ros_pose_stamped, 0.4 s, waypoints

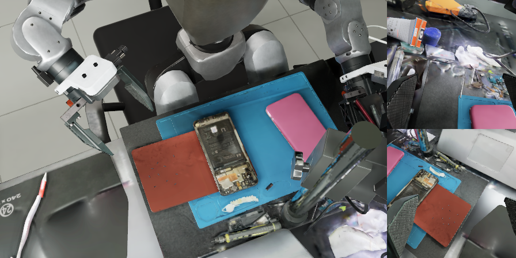R 161 -270 208, 73 35 -59, 40 -92 -5, 82. L 311 119 89, 90 -16 -40, -8 -97 21, 82. Camera 466 -331 766, -41 22 -89, 48 88 0
right_pose: {position: {x: 0.1615, y: -0.2698, z: 0.2083}, orientation: {x: -0.874, y: -0.172, z: -0.439, w: 0.112}}
right_gripper: {position: 0.0822}
left_pose: {position: {x: 0.3114, y: 0.1187, z: 0.0889}, orientation: {x: 0.835, y: 0.025, z: 0.538, w: 0.110}}
left_gripper: {position: 0.0822}

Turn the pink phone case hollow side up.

left_pose: {position: {x: 0.3117, y: 0.0713, z: 0.0439}, orientation: {x: 0.920, y: 0.094, z: 0.350, w: 0.150}}
